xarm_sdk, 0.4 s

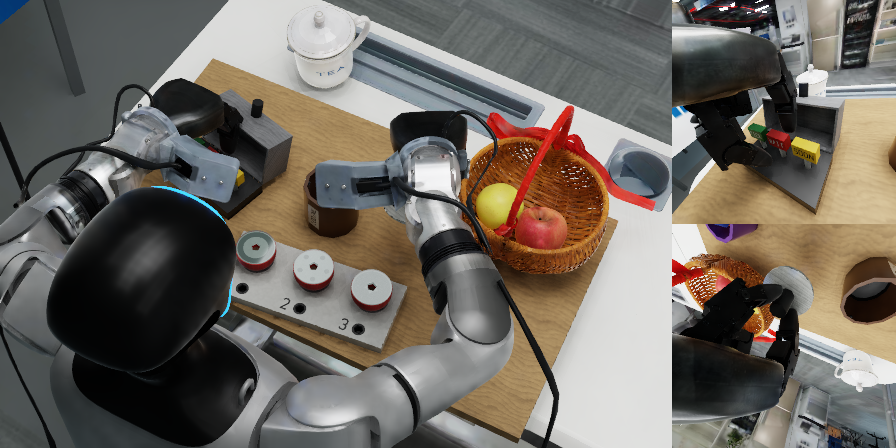R 396 -49 176, 8 -12 -99, 75 67 -2, 19, tips 13 74 133, 9 98 126, -39 46 65. L 369 217 106, 10 -7 -99, -96 27 -11, 36, tips -1 -61 124, 3 -109 126, -41 -44 58. Camera -313 -317 1216, 50 26 -83, 46 -89 0
right.set_servo_cartesian([396.4, -49.4, 176.4, -178.7, 8.4, 131.9])
right.set_gripper_position(168)
right.move_thumb(13.0, 74.0, 133.0)
right.move_index(9.3, 98.2, 125.7)
right.move_middle(-39.5, 45.9, 65.0)
left.set_servo_cartesian([369.2, 217.3, 106.0, -173.6, -2.4, -105.8])
left.set_gripper_position(307)
left.move_thumb(-1.3, -61.4, 124.0)
left.move_index(2.7, -109.5, 125.9)
left.move_middle(-41.1, -44.2, 58.3)

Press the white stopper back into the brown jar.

right.set_servo_cartesian([391.0, 29.7, 186.3, -179.5, 7.3, 137.7])
right.set_gripper_position(16)
left.set_servo_cartesian([369.0, 217.1, 105.4, -173.6, -2.4, -105.8])
left.set_gripper_position(276)
left.move_thumb(-1.4, -60.9, 124.0)
left.move_index(2.5, -110.1, 126.0)
